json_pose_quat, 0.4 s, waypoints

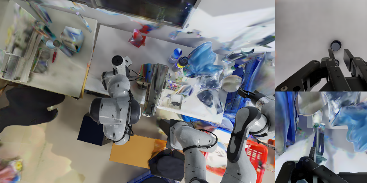R 341 -473 374, 49 0 -87, 0 100 1, 88. L 386 307 11, 1 1 -100, 0 100 1, 23. Camera 145 144 1326, 8 1 -100, 18 -98 0
{"right": {"position": [0.341, -0.473, 0.374], "rotation": [0.254, 0.001, 0.967, 0.002], "gripper": 0.088}, "left": {"position": [0.386, 0.307, 0.011], "rotation": [0.003, 0.001, 1.000, 0.003], "gripper": 0.023}}

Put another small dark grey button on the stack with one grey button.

{"left": {"position": [0.364, 0.250, 0.162], "rotation": [-0.005, 0.000, 1.000, -0.001], "gripper": 0.022}}
